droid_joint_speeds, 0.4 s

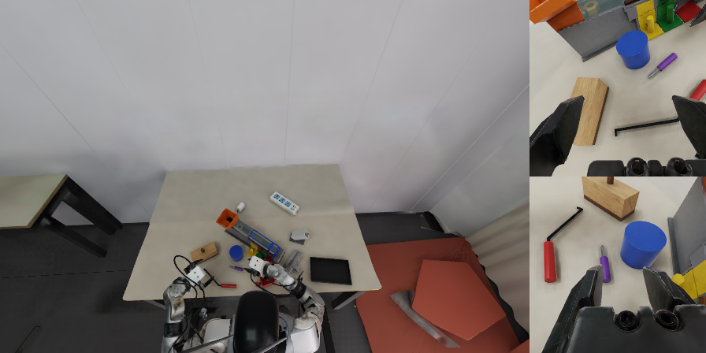R joints -38 -23 39 -18 24 45 19, 274 79 78, 34 81 -47, 94 -33 12, 37. L joints 21 51 43 -29 -18 28 -65, 232 250 132, 69 -44 -57, -69 -64 -34, 82. Camera -47 -39 1093, 65 4 -76, 3 -100 -3

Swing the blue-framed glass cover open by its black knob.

[0.34, -0.09, -0.28, -0.70, -0.04, 0.21, -0.55, 0.55, 0.00, 0.00, 0.00, 0.00, 0.00, 0.00, 0.00, 0.00]
